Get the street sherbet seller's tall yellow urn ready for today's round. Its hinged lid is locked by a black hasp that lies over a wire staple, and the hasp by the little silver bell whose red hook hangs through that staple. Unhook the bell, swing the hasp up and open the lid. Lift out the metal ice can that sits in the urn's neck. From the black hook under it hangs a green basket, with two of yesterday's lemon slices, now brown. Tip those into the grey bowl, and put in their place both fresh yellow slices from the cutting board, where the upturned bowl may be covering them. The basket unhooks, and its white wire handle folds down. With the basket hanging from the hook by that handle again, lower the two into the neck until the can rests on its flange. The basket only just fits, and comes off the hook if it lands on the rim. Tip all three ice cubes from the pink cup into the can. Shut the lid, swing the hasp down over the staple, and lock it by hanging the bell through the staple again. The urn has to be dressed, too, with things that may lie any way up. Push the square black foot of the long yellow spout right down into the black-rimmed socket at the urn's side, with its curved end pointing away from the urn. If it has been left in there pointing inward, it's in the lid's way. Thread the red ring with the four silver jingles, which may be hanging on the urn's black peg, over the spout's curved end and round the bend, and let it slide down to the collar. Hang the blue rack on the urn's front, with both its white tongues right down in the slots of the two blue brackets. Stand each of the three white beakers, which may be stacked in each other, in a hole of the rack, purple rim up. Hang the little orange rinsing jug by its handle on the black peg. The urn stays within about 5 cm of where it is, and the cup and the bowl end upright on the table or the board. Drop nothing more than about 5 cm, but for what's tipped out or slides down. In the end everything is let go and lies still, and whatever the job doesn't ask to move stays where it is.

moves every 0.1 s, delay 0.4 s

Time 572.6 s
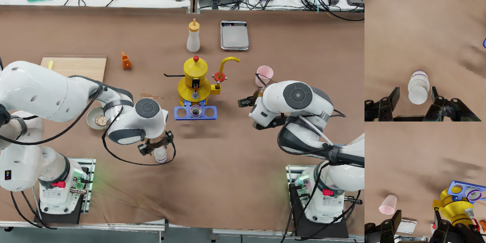C564 R563725383491588546403501477062e655628280 L475765347500600500588500547060e391618327

L504498501
L504498501
L504498501
L504498501
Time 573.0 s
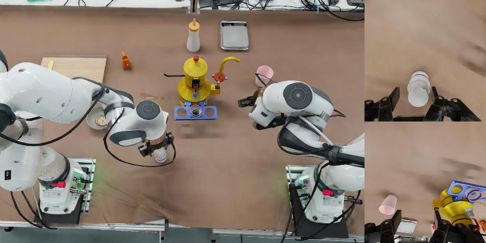C564 R563725383491588546403501477062e655628280 L475767346499600500588500547060e394618327

L504498501
L504498500
L502499500
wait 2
L499501501500500500460
L499501501500500500460
L499501500500500500460
